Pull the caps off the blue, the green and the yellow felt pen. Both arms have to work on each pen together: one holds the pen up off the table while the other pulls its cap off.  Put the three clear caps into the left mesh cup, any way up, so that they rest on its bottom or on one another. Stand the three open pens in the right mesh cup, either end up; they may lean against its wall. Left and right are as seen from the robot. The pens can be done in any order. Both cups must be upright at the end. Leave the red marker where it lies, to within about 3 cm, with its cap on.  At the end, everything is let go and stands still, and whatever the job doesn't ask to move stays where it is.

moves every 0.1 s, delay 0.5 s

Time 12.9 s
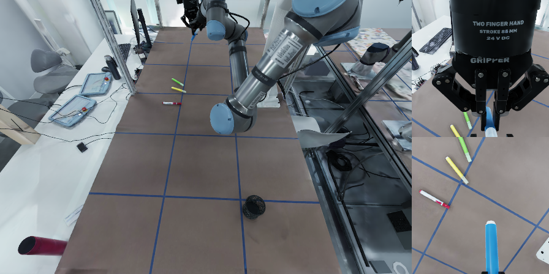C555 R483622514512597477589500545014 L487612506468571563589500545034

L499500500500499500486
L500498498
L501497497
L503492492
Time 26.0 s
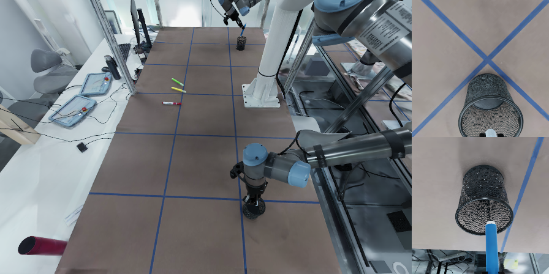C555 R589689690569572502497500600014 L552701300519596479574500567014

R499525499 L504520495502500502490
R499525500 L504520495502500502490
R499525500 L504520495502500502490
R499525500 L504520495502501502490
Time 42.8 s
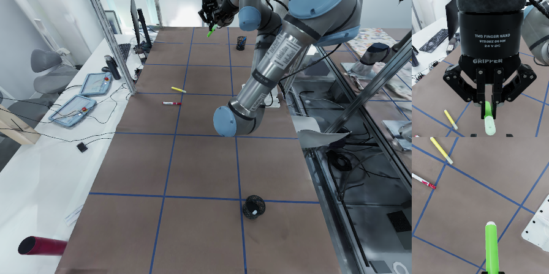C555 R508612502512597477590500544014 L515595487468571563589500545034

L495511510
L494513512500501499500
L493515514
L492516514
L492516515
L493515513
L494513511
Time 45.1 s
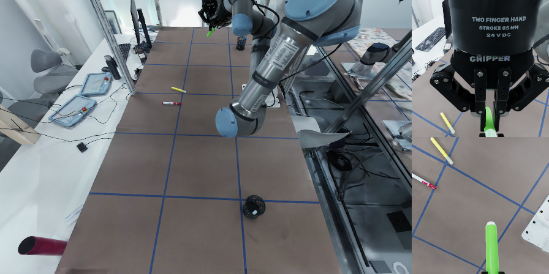C555 R508612502512597477589500545014 L512603494469571563590499544015

L508480483
L506487489
L503492494
L502495497
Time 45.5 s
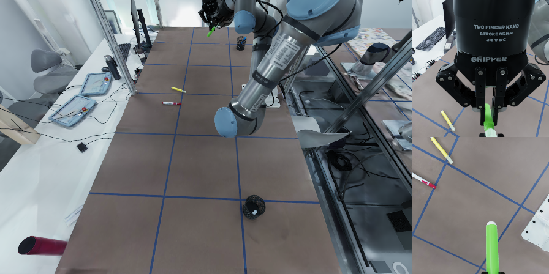C555 R508612502512597477589500545014 L514598490469571563590499545015

L501497498
L501498499
L500498499
hold
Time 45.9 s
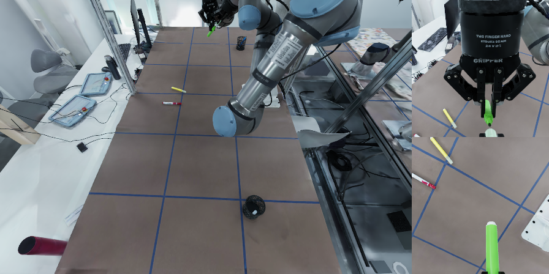C555 R508612502512597477589499545014 L515594486469571563589499545015

hold
L498503498
L491514492496499500490
L481531481492498500490
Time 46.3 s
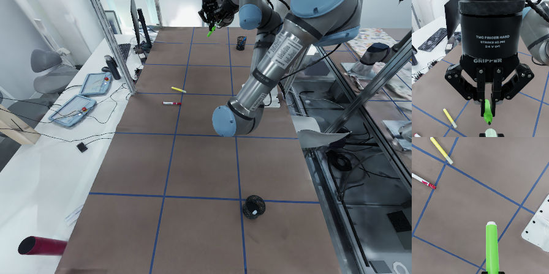C555 R508612502512597477590500545014 L516593486469571563589499545015

L468552466487497499490
L456573447482495498490
L447592425477494497490
L457577435481495497490
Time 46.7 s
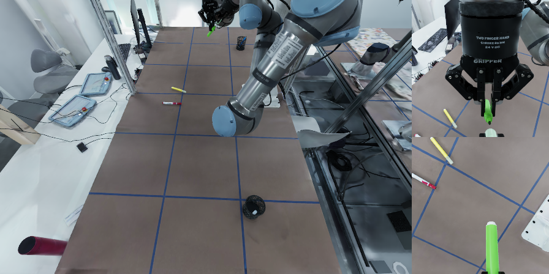C555 R507612502512597477590500545014 L515593485469571563590500545015

L455588416478495496490
L456598393475494494490
L466580409480495495490
L468593382477494493490
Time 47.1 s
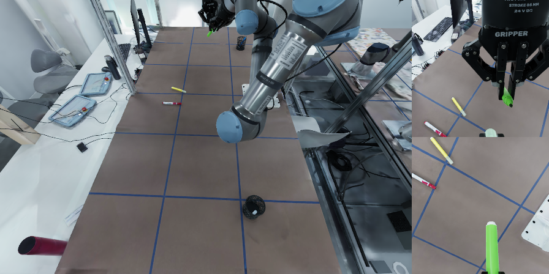C555 R507612502512597477590500545014 L507606477468578554588504547015

L479569409483495494490
L484582379480494491490
L490562406485496493490
L498575371481494490490
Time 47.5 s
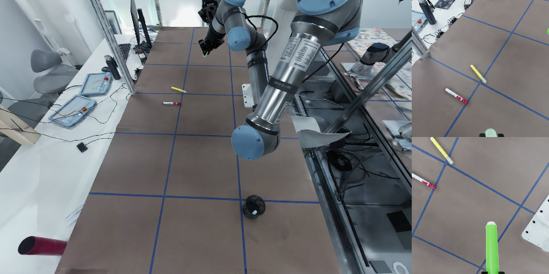C555 R507612502512597477590500545014 L496627456468588536586511549015

L501557399485496492490
L513569364482494488490
L513553393486495491490
L529562360484493487490
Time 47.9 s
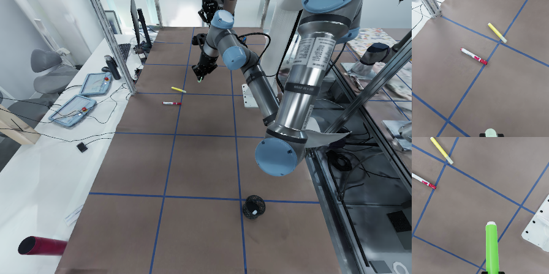C555 R507612502512597477590500545014 L491646431472594521585514551015

L525547392488495490490
L544553362486493487490
L537540394489495490490
L558544367488493486490
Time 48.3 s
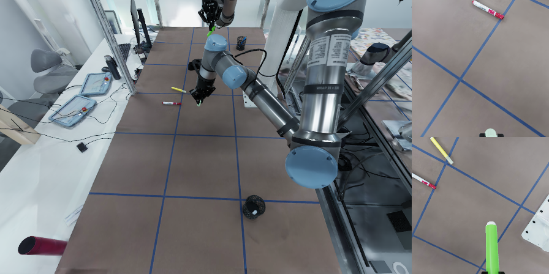C555 R507612502512597477590500545014 L491661403479598506584515553015

L548532398491495489490
L568535377490493486490
L555525407492495489490
L575526390492493487490
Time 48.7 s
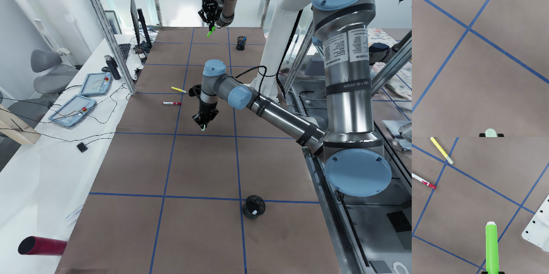C555 R507612502512597477590500545014 L498673374488599494582513555015

L559519417494495490490
L576518406493493488490
L587516403494493487490
L572512423495494490490
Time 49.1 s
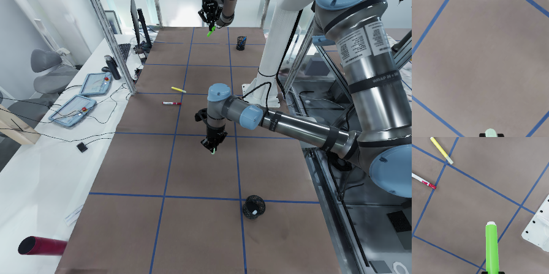C555 R507612502512597477590500545014 L511681347499599486581509558015

L576510426496494490490
L570507437496495491490
L558505450497496493490
L542503465498497495490
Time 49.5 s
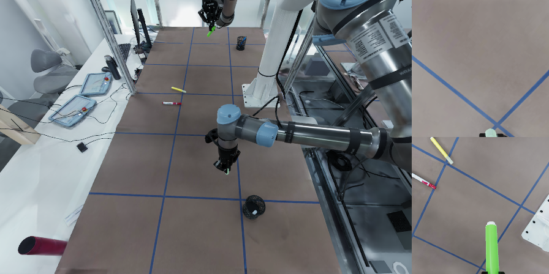C555 R507612502512597477590500545014 L526686325509598480578505562015

L526502478499498497490
L515501488
L508501493
L505501496
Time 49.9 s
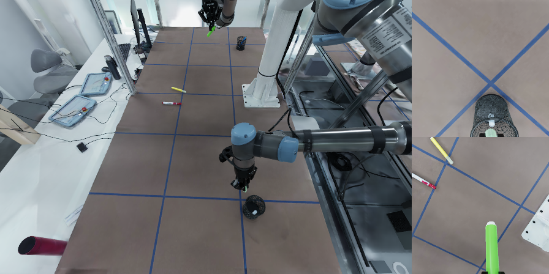C555 R507612502512597477590500545014 L544688307517596478576502565015

L503501498
L502501498
hold
hold
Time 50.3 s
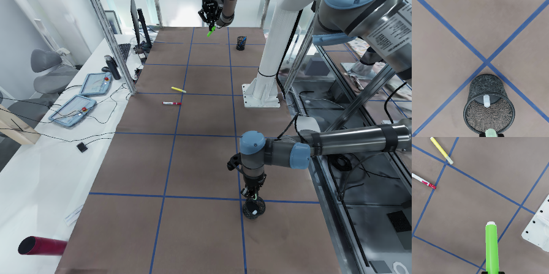C555 R507612502512597477590500545014 L549688303520595477575500567015

hold
hold
R500502501
R498507506501498500490
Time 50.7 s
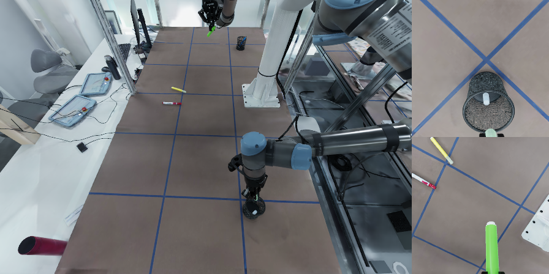C555 R507612502512597477590500545014 L550689302520595477574500567015

R496514513502496500490
R493523521503494500490
R490532532504492499490
R488542542505490498490
R486550553506488497490
R486558564507486496490
R487564575507484495490
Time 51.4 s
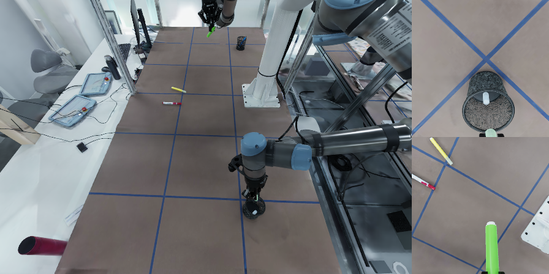C555 R507614504512597478589499546014 L550689302520595477575500567015

R489569585508483494490
R492573595508481493490
R495575605507480492490
R498557583505484493490
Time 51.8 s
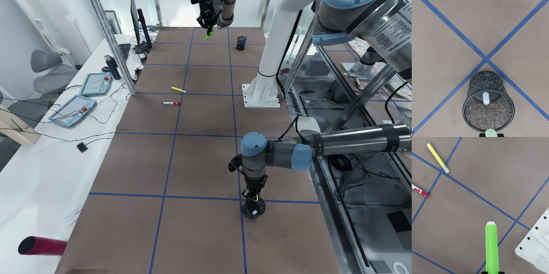C555 R504625514516597484584495554014 L550689302520595477575500567015

R502557589505483492490
R507557597504483490490
R513561611504481488490
R512548590503485490490
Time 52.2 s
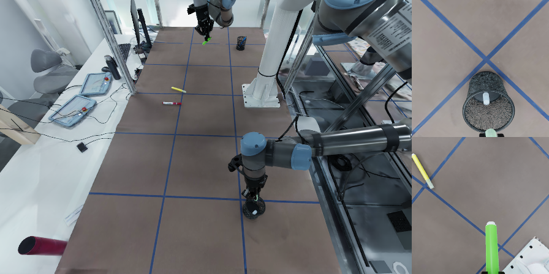C555 R502642535523597494575487565014 L550689302520595477575500567015

R518548599502484488490
R524547606501483487490
R533548619499481484490
R528537596499485487490
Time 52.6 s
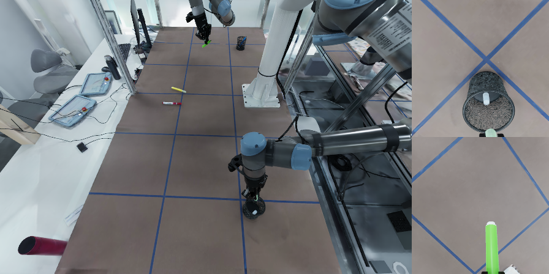C555 R502657557530595501564479574014 L550689302520595477575500567015

R535535602498485486490
R542532607496485485490
R552531617495484483490
R543523593495488486490
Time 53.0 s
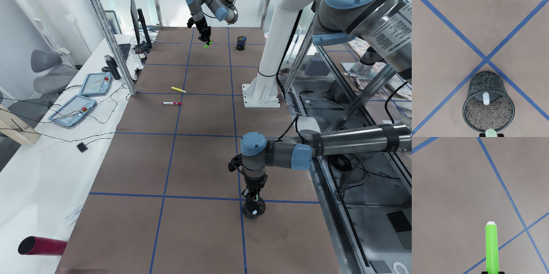C555 R507669582539592508550471582014 L550689302520595477575500567015

R550520596494488485490
R557516597493488484490
R567514603491488482490
R575510606489488481490
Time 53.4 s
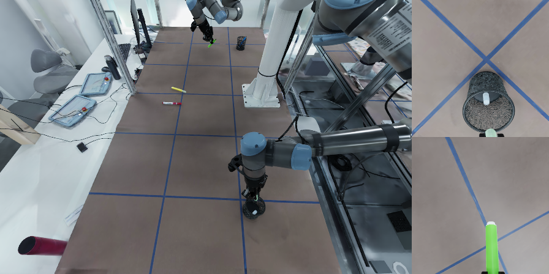C555 R516678608549586512535468588014 L550689302520595477575500567015

R560506581491491485490
R563502578489491486490
R566499574489492486490
R572496575487493486490
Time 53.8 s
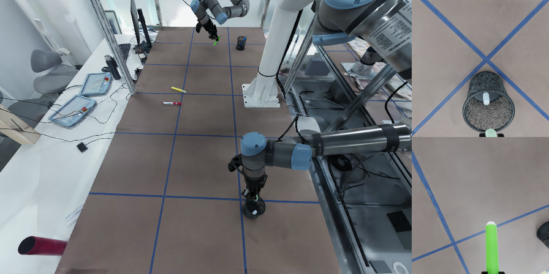C555 R529683632559580514521468593014 L550689302520595477575500567015

R576492574486493485490
R577490569486494486490
R574487562486495487490
R570486554486496488490
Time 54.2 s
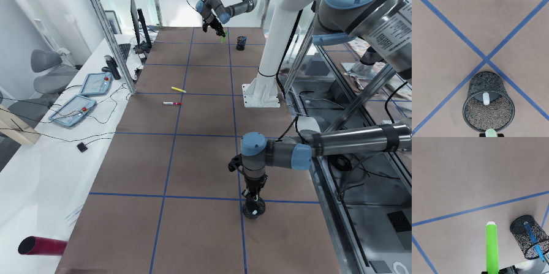C555 R545685653568572513509474596014 L550689302520595477575500567015

R564486546487497490490
R556487538489498491490
R547488531490498493490
R538490523492499495490
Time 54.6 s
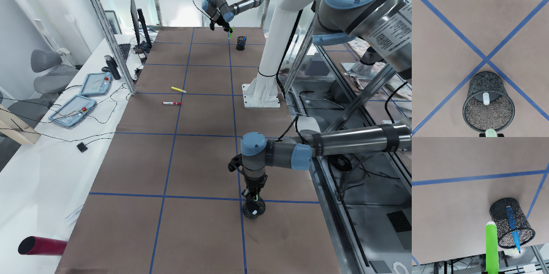C555 R563684671576564509501485599014 L550689302520595477575500567015

R527492516494499496490
R517495510496500498490
R509497505
R504498502
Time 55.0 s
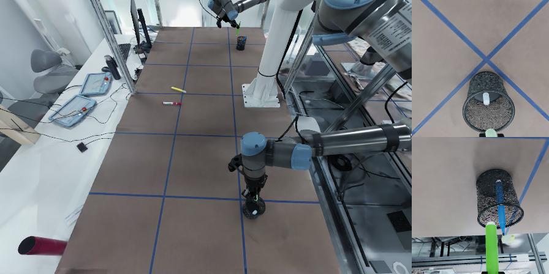C555 R578680681581558505498495600014 L550689302520595477575500567015

R502499501
hold
hold
hold
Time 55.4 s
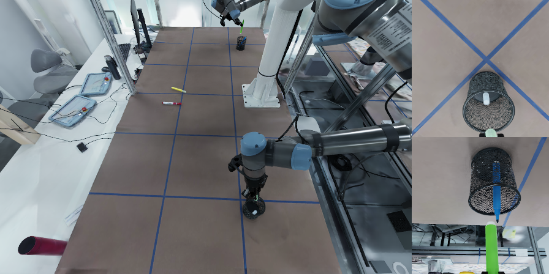C555 R585679685583556503497500600014 L550689302520595477575500567015

hold
R500503499500500501490 L501502500
R501506500500500503490 L501505500
R503511500500500506490 L502510499501500502490
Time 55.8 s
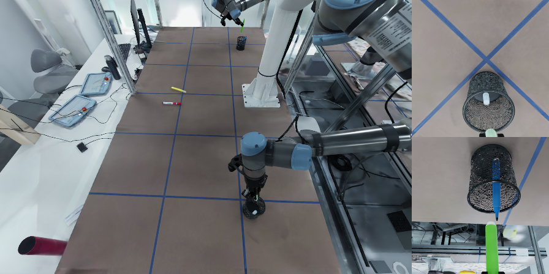C555 R585678686583556502497500600014 L550689302520595477575500567015

R505515500500500508490 L502514498502500503490
R506519500500500510490 L503517498502500504490
R507520500500500511490 L503519497503500505490
R508521500500500512490 L503520497503500505490
R508522499500500512490 L503520497503500505490
R507522499500500511490 L503520497503500505490
R506522499500500509490 L503520497503501505490
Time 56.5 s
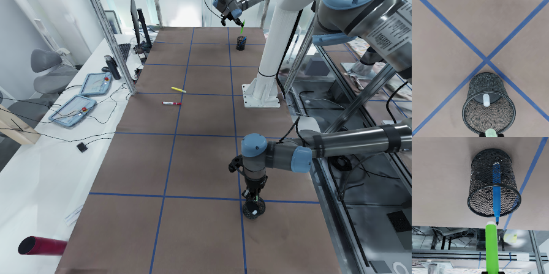C555 R586681686580560502497500600014 L550691302519596478575501567015

R505522499500500506490 L503520497503501505490
R503523500500500504490 L503520497503501505490
R502523501 L502521497503500506490
R502523501 L502521497504500507490
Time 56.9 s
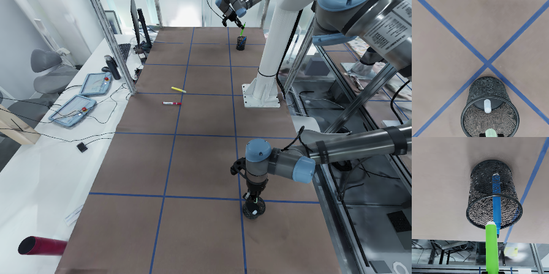C555 R588686686573568502497500600014 L551696301515597480575502567015

R501523501 L501521497504500507490
R501524501 L500520497504500508490
R501524501 L500520497504500508490
R501524500 L500520497504500508490
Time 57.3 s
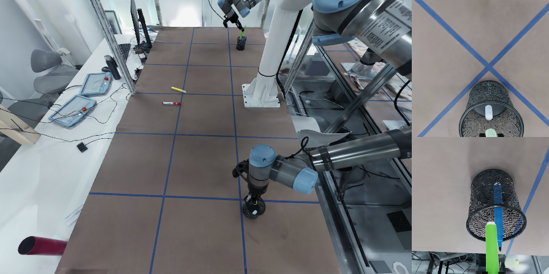C555 R588692685570572502497500600014 L552701300510598483575504566015

R500524500 L500520497505500508490
R500524499 L500520497505500508490
R500524500 L500520497505500508490
R500524500 L499520498505501507490
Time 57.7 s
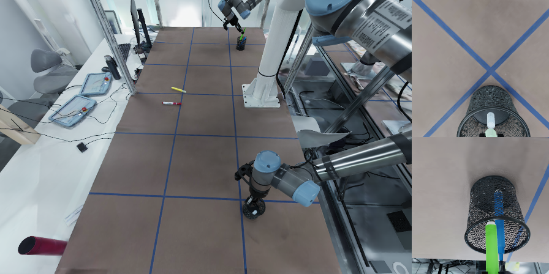C555 R589697686569572502497500600014 L552706300504599486575506566015

R499522500 L498519499504501506490
R499521500 L498518500503501505490
R499517499 L498515501502500503490
R500514499 L498512501
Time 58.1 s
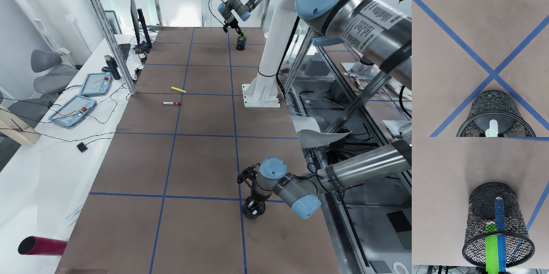C555 R589703686569572502497500600014 L552711299498599489574509566015

R500510499500500500514 L498508502501500501514
R500507499500500500506 L498505502501500501505
R500504500500500500506 L498503502501500500505
R499503500500500500506 L499502502500500500505
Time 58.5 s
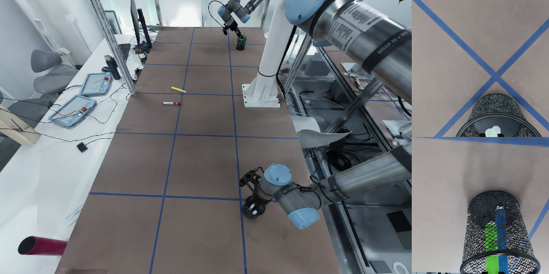C555 R589708686569572502497500600014 L552715298493599492574510566015

R499502500500500500506 L499501502
hold
R496494499 L499496502499500499500
R492487499 L499492502499500498500
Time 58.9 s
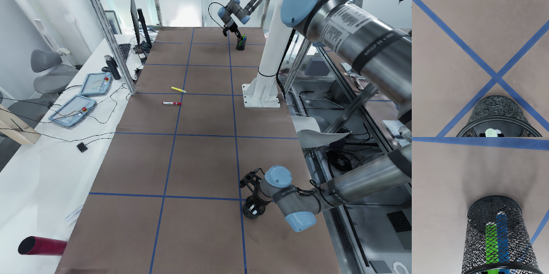C555 R589710686569572502497500600014 L552717298492599493574510566016

R485474499 L500483503497500495500
R479463499 L501475503496500492500
R474454499 L501469504495499490500
R472449498 L502465504494499489500
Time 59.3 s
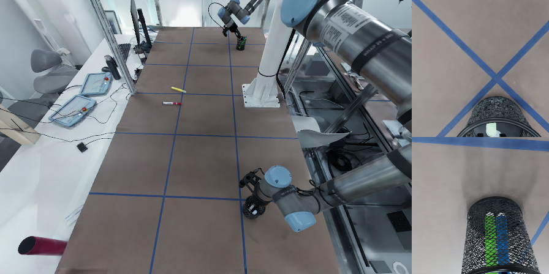C555 R589710686569572502497500600019 L552717298493599493574510566020

R471449492 L503463504494499488500
R471451485 L503462504494499488500
R471454476 L502461504494499488500
R471457469 L501461504494499488500
